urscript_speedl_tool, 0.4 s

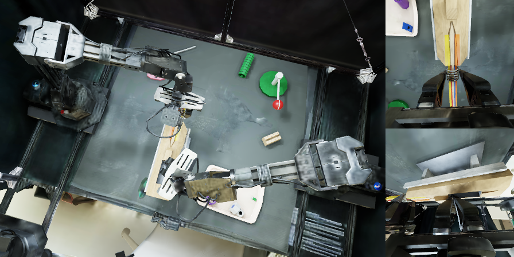R -86 796 89, -37 87 32, -52 9 -85, 0. L -46 811 258, -7 96 -28, -97 0 25, 33. Camera 936, 0 97 25, 100 0 0

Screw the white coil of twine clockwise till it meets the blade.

speedl(in_tool([0.000, 0.000, 0.000, 0.00, 0.00, 0.00]), a=5) # right
rq_move(255) # right
speedl(in_tool([-0.002, -0.001, -0.002, 0.00, 0.00, -0.01]), a=5) # left
rq_move(66) # left
